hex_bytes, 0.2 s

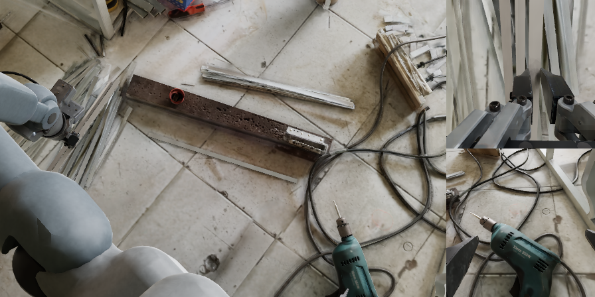R 305 1212 -34, 46 58 67, 81 3 -58, 101. L -382 1360 352, 0 100 -1, 86 0 -51, 11. Camera 1441, 0 97 24, 100 0 0

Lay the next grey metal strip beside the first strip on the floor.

80080080080080080000083288E7C98087F4854F55
